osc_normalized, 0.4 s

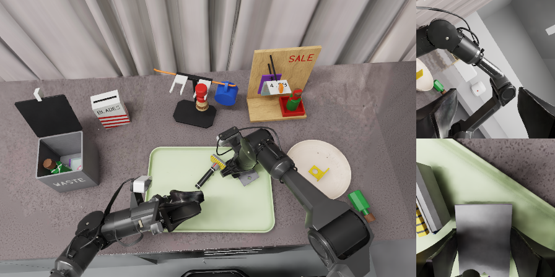R 347 -103 19, 14 9 -99, 50 -86 0, 56. L 172 22 253, 18 -97 18, -56 5 83, 69. Camera 17 -8 848, 46 0 -89, -3 -100 -2

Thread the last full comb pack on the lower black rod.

[0.007, 0.000, 0.013, 0.000, 0.000, 0.000, 0.10, 0.000, 0.000, 0.000, 0.000, 0.000, 0.000, -0.41]
